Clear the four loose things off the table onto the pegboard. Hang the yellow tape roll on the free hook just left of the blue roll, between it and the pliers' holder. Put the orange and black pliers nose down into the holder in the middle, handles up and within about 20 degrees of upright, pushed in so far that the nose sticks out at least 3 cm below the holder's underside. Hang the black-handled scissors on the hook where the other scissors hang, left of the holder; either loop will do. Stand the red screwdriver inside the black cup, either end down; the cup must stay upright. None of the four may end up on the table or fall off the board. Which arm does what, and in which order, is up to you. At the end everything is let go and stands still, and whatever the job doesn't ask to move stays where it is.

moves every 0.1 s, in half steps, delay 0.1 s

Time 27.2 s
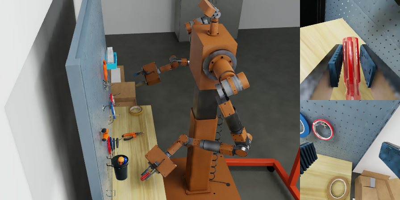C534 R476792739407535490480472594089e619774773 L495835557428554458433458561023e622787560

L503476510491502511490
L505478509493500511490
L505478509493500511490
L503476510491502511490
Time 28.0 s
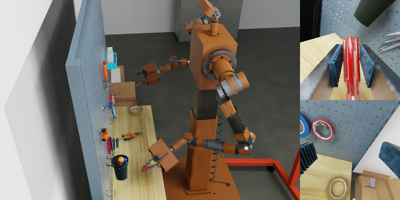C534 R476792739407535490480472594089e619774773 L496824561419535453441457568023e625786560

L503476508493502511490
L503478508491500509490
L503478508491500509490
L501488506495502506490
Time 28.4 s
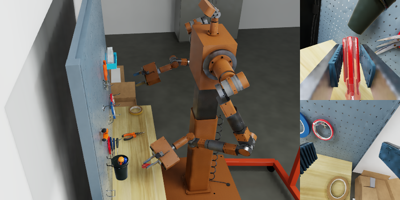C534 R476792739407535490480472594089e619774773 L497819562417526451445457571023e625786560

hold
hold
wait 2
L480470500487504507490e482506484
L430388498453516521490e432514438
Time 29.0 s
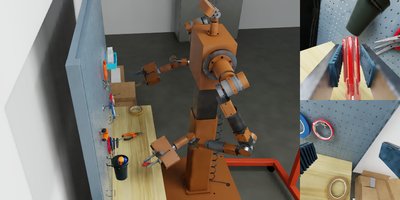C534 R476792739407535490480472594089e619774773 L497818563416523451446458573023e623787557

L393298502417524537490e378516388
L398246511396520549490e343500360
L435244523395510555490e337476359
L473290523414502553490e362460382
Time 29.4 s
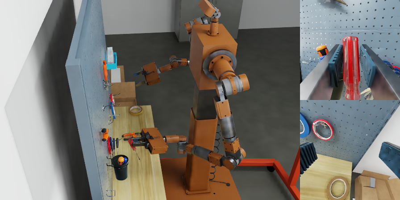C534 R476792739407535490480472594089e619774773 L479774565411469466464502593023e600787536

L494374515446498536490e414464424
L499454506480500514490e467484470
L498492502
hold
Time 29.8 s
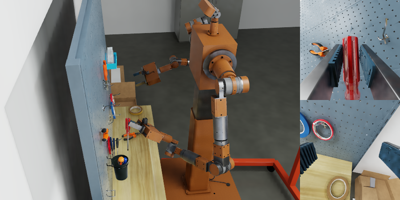C534 R476792739407535490480472594089e619774773 L477750567421442481460525588023e583782521

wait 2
L490502497
L481504494
L479504492
L477502491e495504509
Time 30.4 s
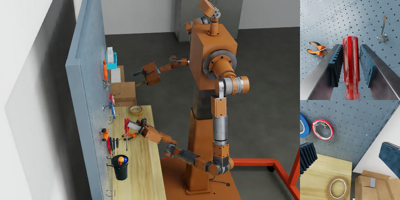C534 R476792739407535490480472594089e619774773 L475751567421442482461525589023e582782521

L475504493e495504511
L477504491
L475504493
L475504493
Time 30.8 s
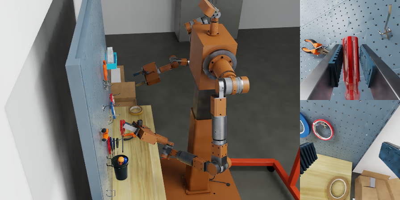C534 R476792739407535490480472594089e619774773 L469752566421442482461525589023e580782522

L477506491
L479510492
L487516492
L493522491
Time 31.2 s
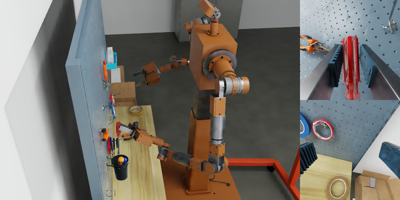C534 R476792739407535490480472594089e619774773 L465754564420442482461525589023e577781523

L497526492
L499524494
L501524494
L501526494
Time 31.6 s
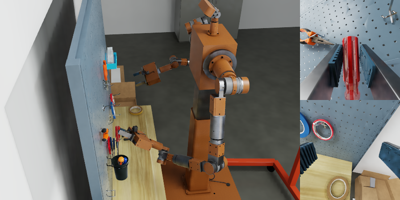C534 R476792739407535490480472594089e619774773 L464760562420442482461525589023e576781523

L499526494
L498524496
L501524494
L501526494
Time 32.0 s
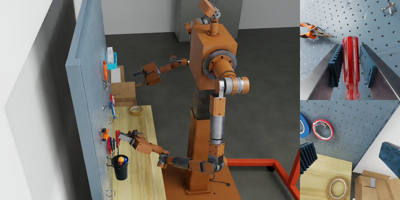C534 R476792739407535490480472594089e619774773 L464765561420442482461525589023e576782524

L499526494
L499524494
L499524494
L499526494
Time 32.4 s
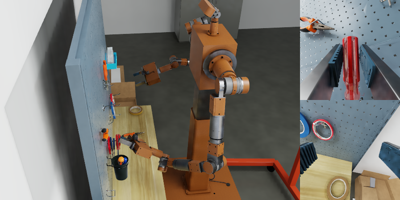C534 R476792739407535490480472594089e619774773 L464771559420442482461525589023e576782525

L501526494
L500524496
L498514498
L498512496
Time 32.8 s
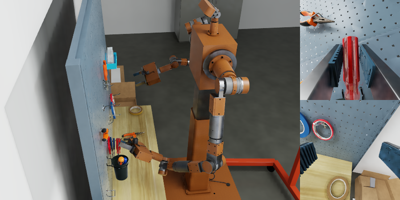C534 R476792739407535490480472594089e619774773 L464776558420442482462525589023e575783527

L500516496
L500514498
L500508498
L500506498
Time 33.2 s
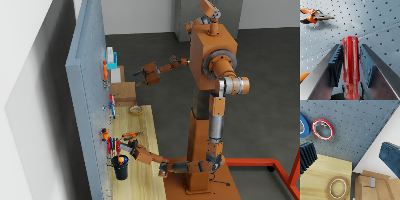C534 R476792739407535490480472594089e619774773 L464779558420442482461525589023e575783528

L500508498
L498510498
L498510498
L500508498
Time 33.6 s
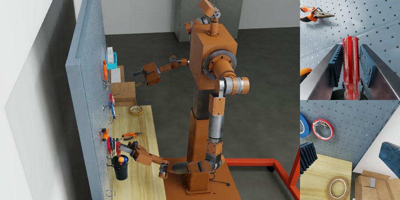C534 R476792739407535490480472594089e619774773 L464780557420442482461525589023e574783528

L500506498
hold
hold
hold
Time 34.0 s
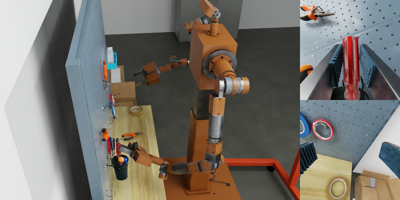C534 R476792739407535490480472594089e619774773 L464781557420442482461525589023e574783529

hold
L500500500500500500520
L500500500500500500520
L500500500500500500515
hold
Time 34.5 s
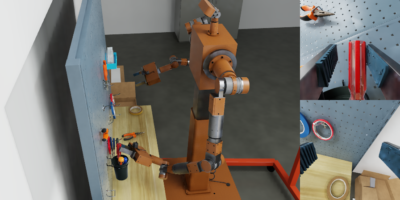C534 R476792739407535490480472594089e619774773 L464781557420442482461525589042e574783529

hold
hold
hold
L508494503
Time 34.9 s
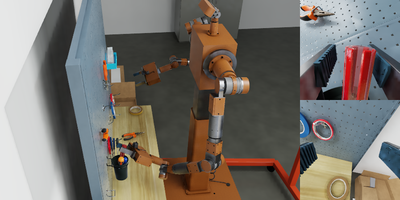C534 R476792739407535490480472594089e619774773 L464781557420442482461525589042e574783528

L515488506
L517484506
L517484506
L520484504
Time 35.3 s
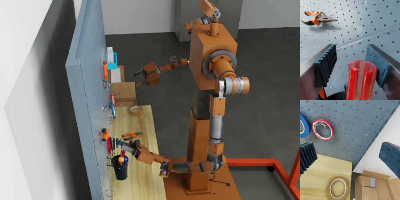C534 R476792739407535490480472594089e619774773 L467777558421441481460524589042e577783527

L520484504
L520484504
L520484504
L520486504
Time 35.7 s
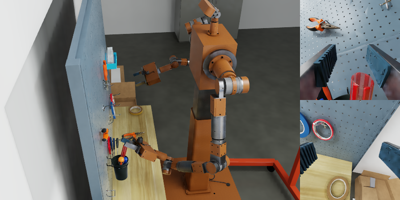C534 R476792739407535490480472594089e619774773 L471773559421441481460524589042e581783525

L520486504
L520484504
L520484502
L520486502
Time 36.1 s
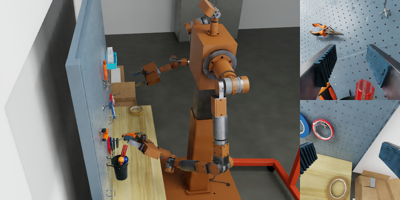C534 R476792739407535490480472594089e619774773 L476770560421441481460524589042e584783523

L520486502
L522486502
L522486502
L522486502
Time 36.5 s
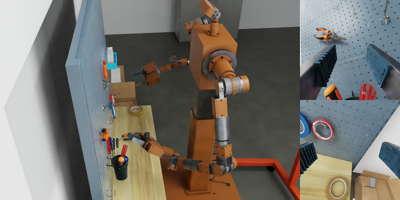C534 R476792739407535490480472594089e619774773 L480766560421441481460524589042e588782521

L522486502
L520488502
L520488502
L512494501
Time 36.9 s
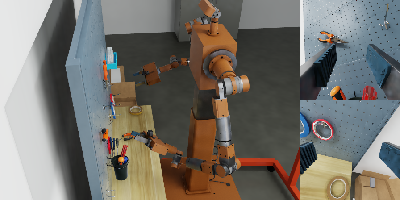C534 R476792739407535490480472594089e619774773 L485763560421442481460524589042e590782519

hold
hold
hold
R498508502500500498500e496502500
R491532507501502490500e484508500
